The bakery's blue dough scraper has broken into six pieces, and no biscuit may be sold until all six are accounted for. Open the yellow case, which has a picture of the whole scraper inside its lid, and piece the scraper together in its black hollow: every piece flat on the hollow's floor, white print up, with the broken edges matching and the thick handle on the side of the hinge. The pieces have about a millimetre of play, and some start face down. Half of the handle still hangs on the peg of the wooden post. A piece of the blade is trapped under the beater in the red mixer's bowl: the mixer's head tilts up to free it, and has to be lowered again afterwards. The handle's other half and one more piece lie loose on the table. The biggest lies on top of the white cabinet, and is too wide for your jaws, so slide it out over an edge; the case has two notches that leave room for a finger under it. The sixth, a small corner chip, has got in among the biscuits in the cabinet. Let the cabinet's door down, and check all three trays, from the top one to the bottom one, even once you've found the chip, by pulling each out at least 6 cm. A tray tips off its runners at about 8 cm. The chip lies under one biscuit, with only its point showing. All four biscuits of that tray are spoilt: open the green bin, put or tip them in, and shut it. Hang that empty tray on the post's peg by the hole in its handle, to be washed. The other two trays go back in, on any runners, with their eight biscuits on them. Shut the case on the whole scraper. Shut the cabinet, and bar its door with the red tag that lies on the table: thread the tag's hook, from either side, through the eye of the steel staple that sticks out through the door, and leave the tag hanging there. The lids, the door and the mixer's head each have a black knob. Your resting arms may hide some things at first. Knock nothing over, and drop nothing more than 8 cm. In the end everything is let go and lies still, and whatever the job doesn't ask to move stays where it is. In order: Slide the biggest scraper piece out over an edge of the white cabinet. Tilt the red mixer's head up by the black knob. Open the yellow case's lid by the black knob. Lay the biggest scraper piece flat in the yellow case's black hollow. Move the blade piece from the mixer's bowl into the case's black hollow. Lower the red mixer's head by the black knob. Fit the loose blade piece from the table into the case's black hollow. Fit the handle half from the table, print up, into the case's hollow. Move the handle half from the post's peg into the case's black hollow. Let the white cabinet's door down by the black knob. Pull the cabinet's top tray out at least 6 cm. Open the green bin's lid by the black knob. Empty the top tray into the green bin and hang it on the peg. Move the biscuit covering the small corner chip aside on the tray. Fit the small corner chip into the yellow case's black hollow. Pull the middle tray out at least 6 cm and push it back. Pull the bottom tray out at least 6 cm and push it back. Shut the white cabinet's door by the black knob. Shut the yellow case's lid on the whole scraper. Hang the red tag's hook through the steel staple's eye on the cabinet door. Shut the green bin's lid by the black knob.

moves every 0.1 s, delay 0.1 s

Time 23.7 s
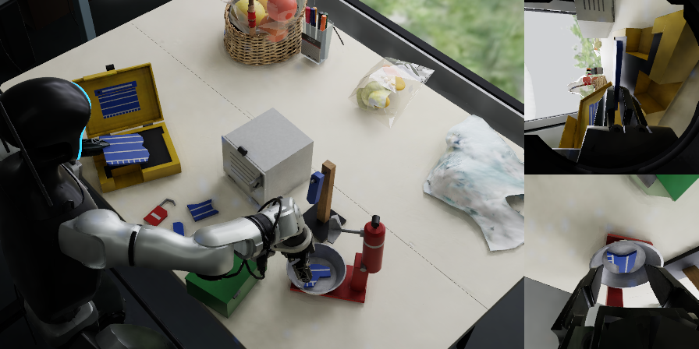C549 R524788436526597501496500600060e484728408 L419782513591529531473596492006e366730503

R502505500 L501505500
R503510500 L501510500
R504514498 L501509501500500500515
R504515496 L500504502501500500515
R504514496 L501502501500500500527
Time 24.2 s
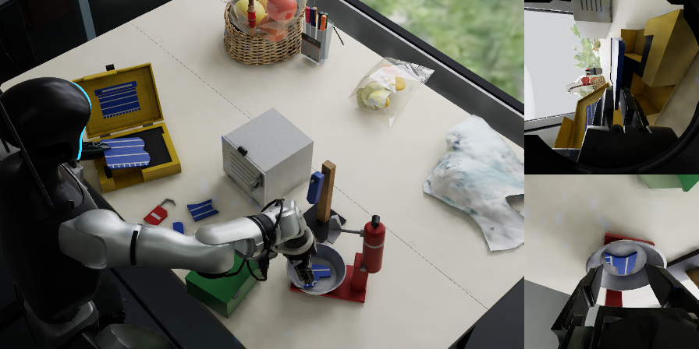C549 R526792437526596502496500600060e484730410 L420784513591529531473596491018e366732503

R504513496 L502503501500500500518
R502510496 L502503501500500500523
R501506496 L502503501500500500515
R500504496 L501502501500500500519
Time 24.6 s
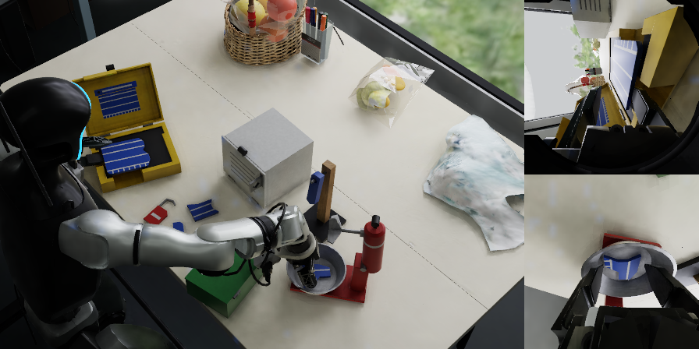C549 R527794436527596502496499600060e484732412 L420785513591528531473596491049e366732503

R499504497 L501502501500500500513
R498504497 L491500497500500500507
R498504497 L481499493
R499502498500499500478 L482484494
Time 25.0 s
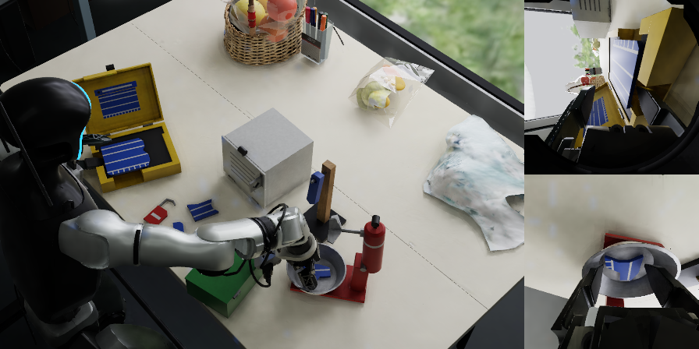C549 R527795436526597501496500600060e484732412 L417785512591528531473596491061e366730502

R499501499500499500478 L488469496
R499501499500499500488 L496475497
R500501499500500500490 L500491496
R500501499500500500490 L500500498
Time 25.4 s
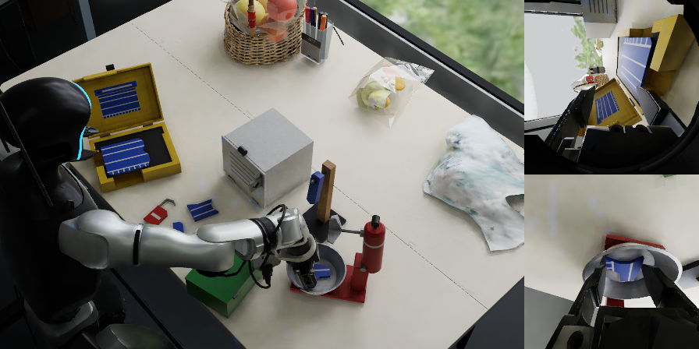C549 R527795436526596502495500600049e484732412 L414777511591528531473596492061e366723501

R500500499500500500490 L499501499
hold
hold
hold
R497485502499499500490 L510503508492496508460
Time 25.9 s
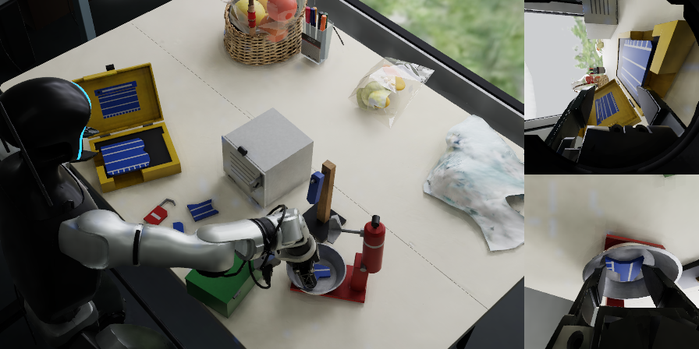C549 R527795436526596502495499600049e484731411 L414777511591528531473596492061e366722501

R494469504498497501490 L520505516484493515460
R480456517498491502490 L528505520479492518460
R466452530498485504490 L529507518476491519472
R451463539498482503490 L529506519476491519486
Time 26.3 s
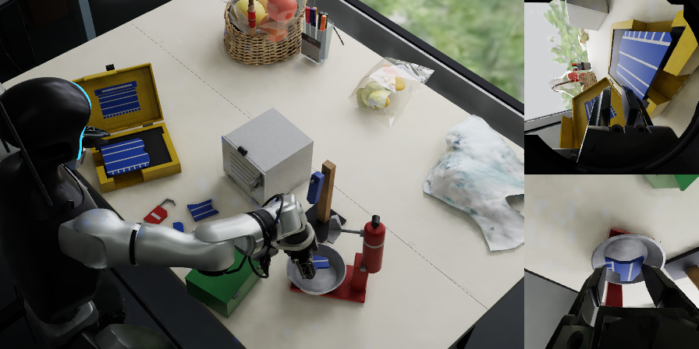C549 R522783438526597498488505599049e484726409 L422779518579553530455584470000e368717501

R444475543499481501490 L529505520477491519500
R440489544501483499490 L529504521478492519500
R440495546503484498490 L529503524478491519500
R441502547504485497490 L524508523483492516500
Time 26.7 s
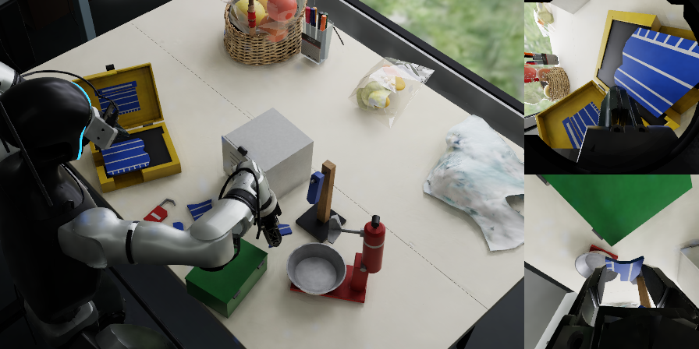C549 R503778451525597501467507594049e483723411 L432783523560578517441558444000e370720503

R442505548504485497490 L518513521488492512500
R446509548505487497490 L509508516495495507500
R449512546505488497490 L505498514500497502500
R451514547504489498490 L503493509
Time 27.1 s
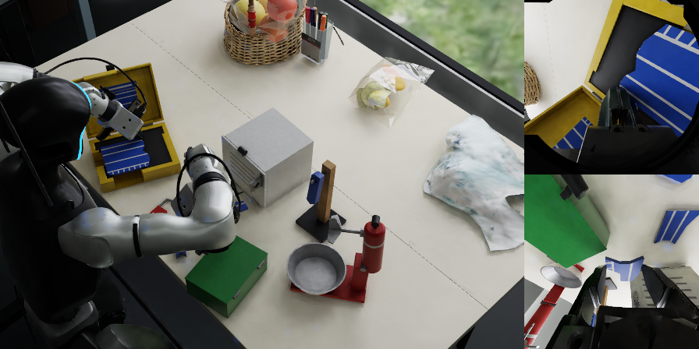C549 R483783468525596509450505586049e482726423 L435789527548587509438542433000e374728507

R454515547504489498490 L506491506502500497500
R458516551503490500490 L507491505502500497500
R463516553503491502490 L507491505502500497500
R475517543502493503490 L506492505502500498500
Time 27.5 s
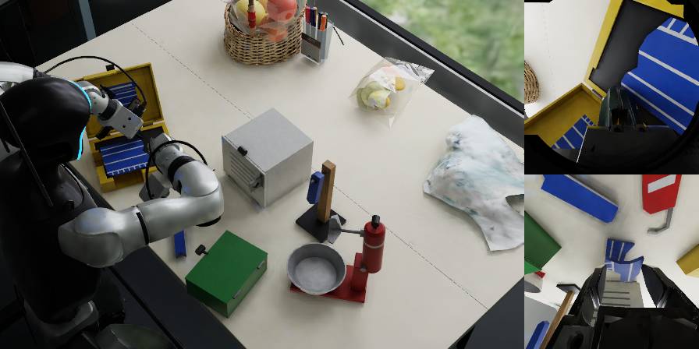C549 R465790485523596515436503577049e476732439 L436788527549587510439542433000e374728507

R487517532502496503490 L504494504
R496517517 L502497502
R498516509 L501499501
R500509504
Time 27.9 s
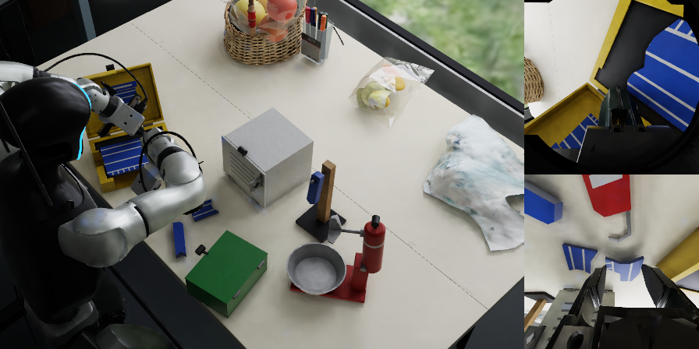C549 R462797492520597516434501575049e469736447 L437787528550586511439544434000e374728507

R498503504
R498500503501499500514
R497500502500499500512
R496499502500499500508
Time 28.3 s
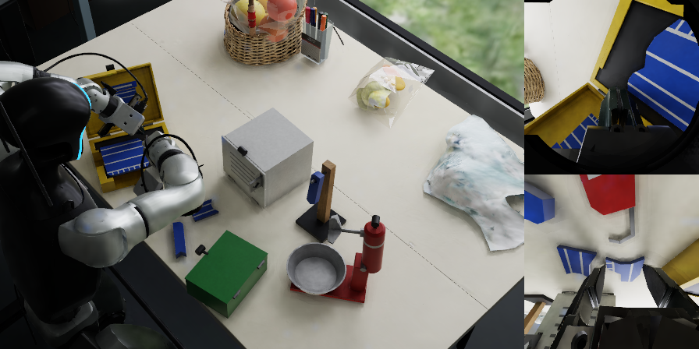C549 R462798493520596517434501575060e468737447 L437787528550586511439544434000e374728507

R496499502
R496499502
R496499502
R496499502
R496499501
R496499502
R495499502
R496499502
R496499502
R495499501
R496499501
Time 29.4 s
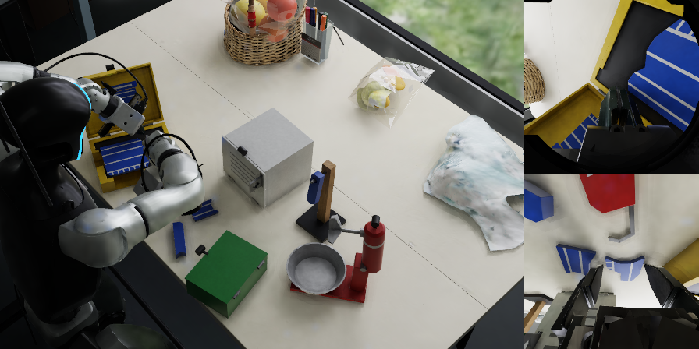C549 R462798493521596517434501575060e469737447 L437787528550586511439544434000e374728507

R496499501
R495487499 L500505498
R493475497 L499510497501499500500
R495477498 L497510495
R497488500 L493507494
R500495501 L494504492
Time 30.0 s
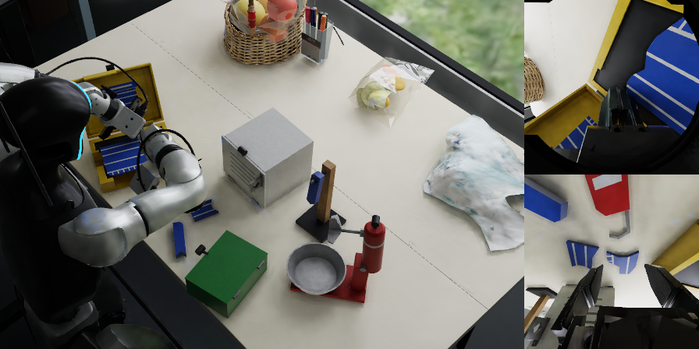C549 R460793492520596517433501574060e470735446 L437788527551585512440546434000e374729507

R501496501 L493503492
R501496501 L494503494
R502496501 L495503496
R501497502 L496503498
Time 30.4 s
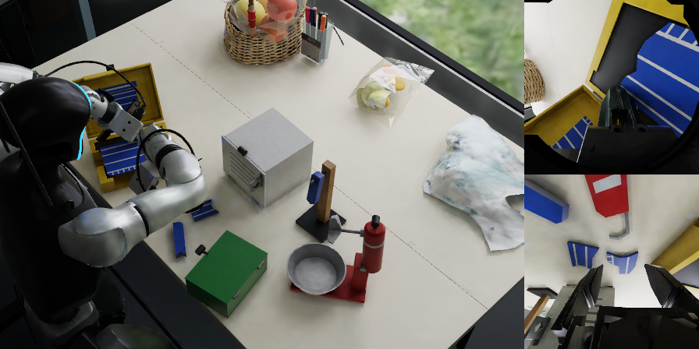C549 R461793492520596517433501575060e470734446 L436788526551585513440546435000e374728507

R501498501 L496503498
L496503498
L496503498
L497503499
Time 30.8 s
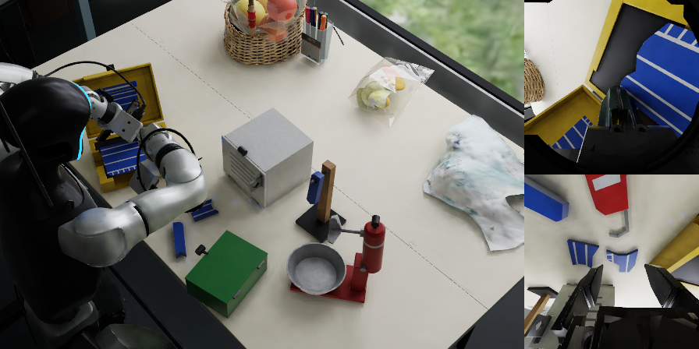C549 R461792492520596517434501575060e470734446 L436788526551585513440546435000e374728507

L497503499
L497502499
L497502499
L499502499
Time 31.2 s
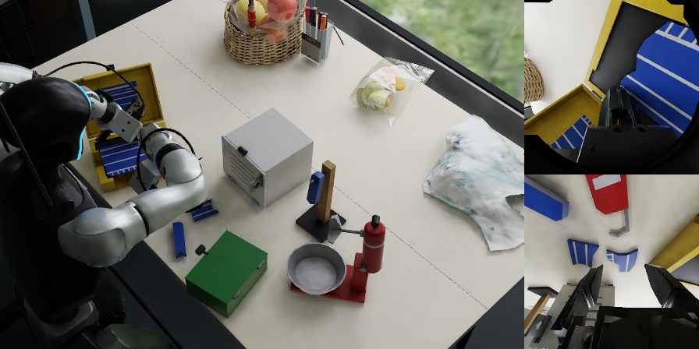C549 R461792492520596517434501575060e470734446 L436789526551585513440546434000e373728507

L499501499
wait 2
L500501497
L499501495
L499500495
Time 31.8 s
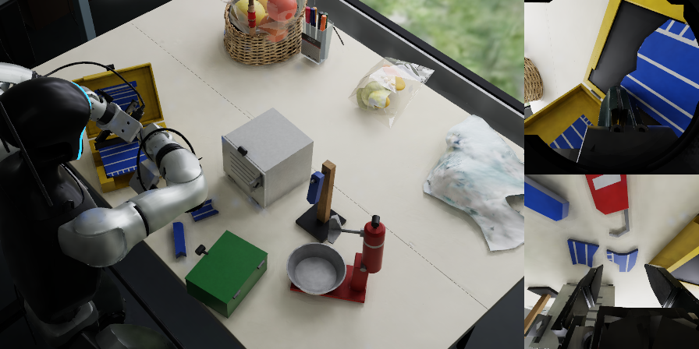C549 R461792492520596517434501575060e470734446 L435789526551585514441546434000e373728507

L500500496
L499501498
hold
L500501498
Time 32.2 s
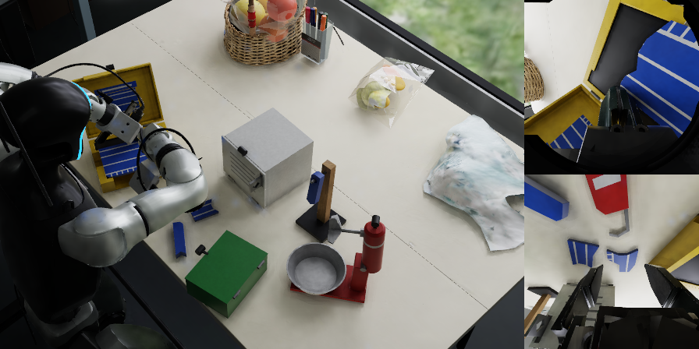C549 R461792492520596517434501575060e471733445 L435789525551585514441546434000e374728507

L500501498
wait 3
R519489486501504498478 L507491497499501503500
R539478472502508497478 L514481495498501505500
R548470463502511495488 L530484481496502513500
R542468463502509495500 L541490472497502519500
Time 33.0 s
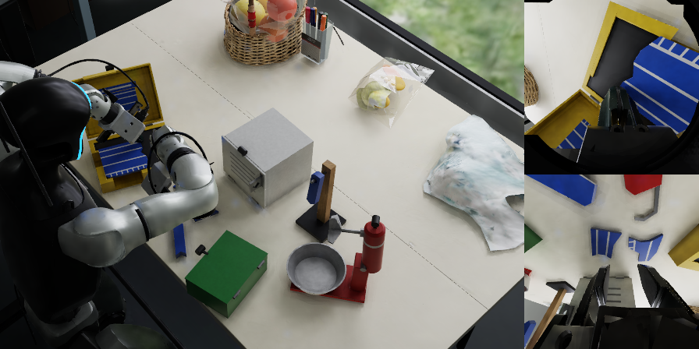C549 R474786484527595516442502581039e477729437 L440786520543590506435535433000e381730508

R541465464501509494500 L544496467498501524540
R543464463500510493500 L536500472499498527540
R542463464500510492500 L535502476499496526540
R544463464500511491500 L537503477499497524528
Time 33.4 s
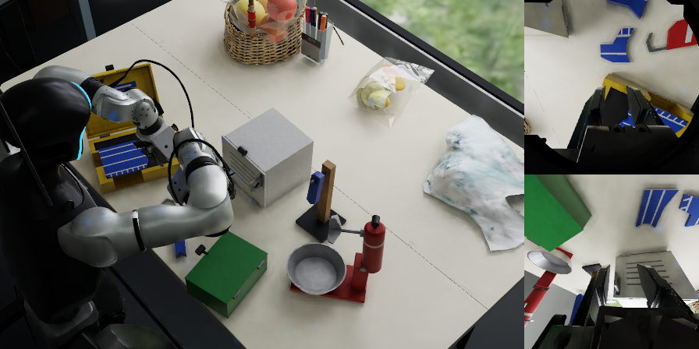C549 R491772470538592513455506589039e482721422 L457786502513599496422507437044e407735509

R545463465500512490500 L528511488501496516515
R546463466500513489500e495479473 L520517499502496509505
R548464465500514488500e494481476 L512511506503497502500
R552467463500516488500 L511501508503499498500
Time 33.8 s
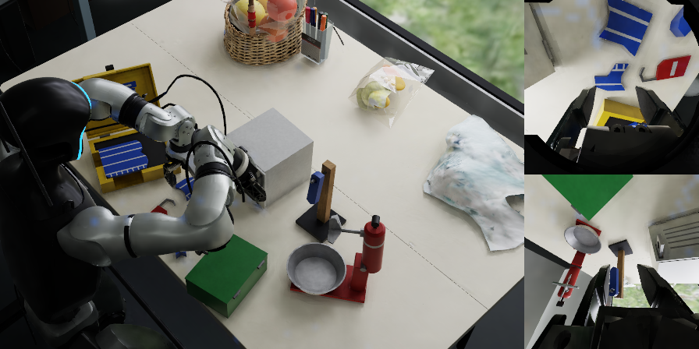C549 R507757458552585508470509595039e482714411 L463793496494600493424491436058e423735502

R556473461501518488500 L508495509503499497500
R559472462502519486500 L509494506503500496500
R562475462503520485500 L509494506504500496500
R564478462504520485500 L509494505504500496500
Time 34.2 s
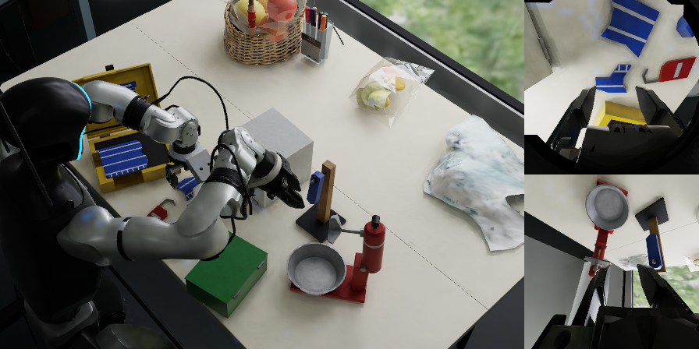C549 R526747445565576497493509599039e480712406 L463793496494600494424491435058e424736501

R567483461506522485500 L508494505503500497500
R569488460506523485500 L505496503
R546495472503515490500 L503498502
R522498482500508495500 L502499500
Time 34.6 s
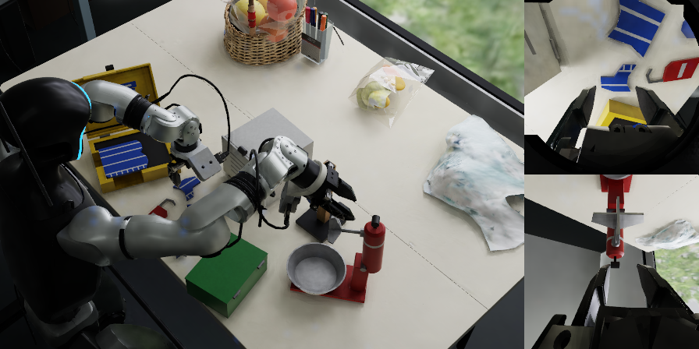C549 R547742435575565487517500599039e481713408 L465792498496600496424494435058e425735501

R506500491499503498500
R503502494
R503502495
R502503496
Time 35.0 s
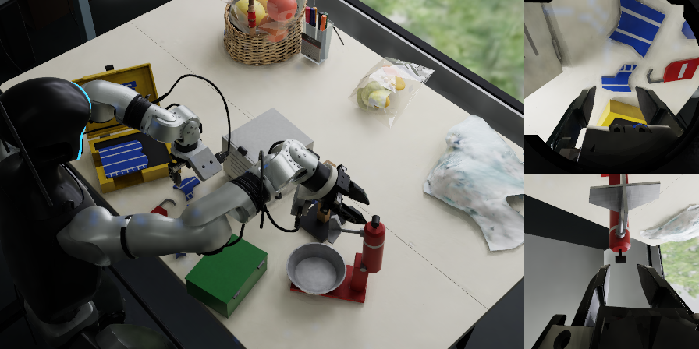C549 R548742434575564486518499598039e481713410 L465792498496600496424495435058e425735501

R502502496
hold
hold
hold
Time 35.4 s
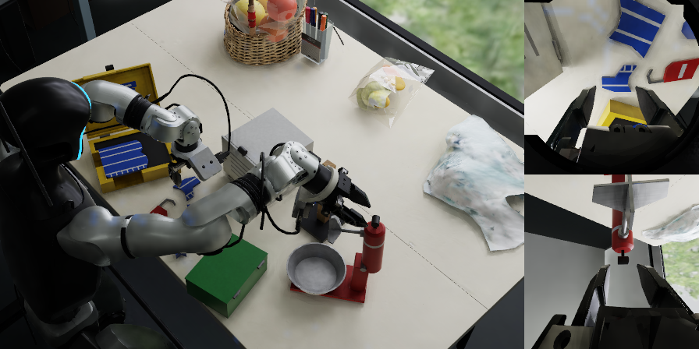C549 R549742433575564485519500598039e482713410 L465792497496600496424495435058e425736501

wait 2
L500506501
L499512501
L499516501
L498516501
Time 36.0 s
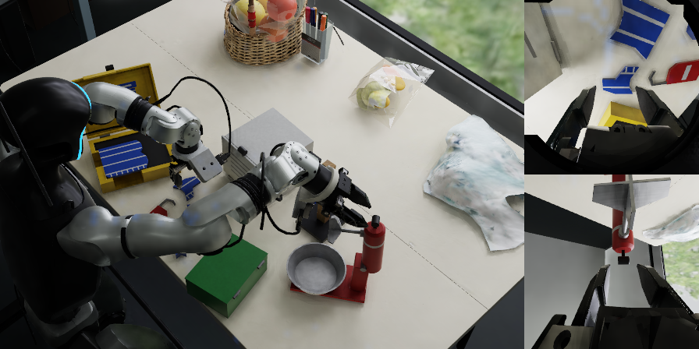C549 R549743433576564485520500598039e482713410 L465794498497600496424495435058e425737500

L498511501
L498507501
L498504500
L498504500
